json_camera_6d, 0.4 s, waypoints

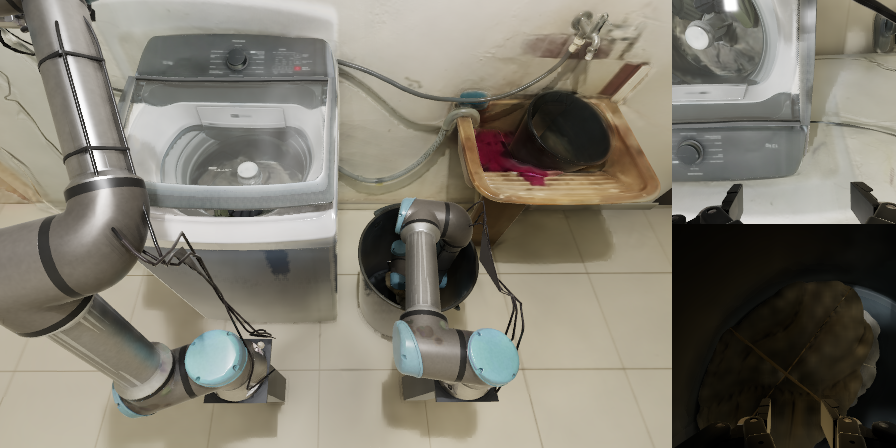R 307 282 1683, 14 60 79, -2 80 -60, 44. L -551 -435 732, 1 -9 100, -100 -2 0, 87. Camera 1681, 1 -49 -87
{"right": {"position": [0.307, 0.282, 1.683], "rotation": [0.991, -0.064, -0.122, -0.023, 0.798, -0.602], "gripper": 0.044}, "left": {"position": [-0.551, -0.435, 0.732], "rotation": [-0.017, 0.996, 0.092, -1.000, -0.018, 0.004], "gripper": 0.087}}

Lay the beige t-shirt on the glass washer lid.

{"right": {"position": [0.308, 0.285, 1.697], "rotation": [0.991, -0.063, -0.122, -0.023, 0.797, -0.604], "gripper": 0.044}, "left": {"position": [-0.551, -0.435, 0.732], "rotation": [-0.018, 0.996, 0.093, -1.000, -0.018, 0.004], "gripper": 0.088}}
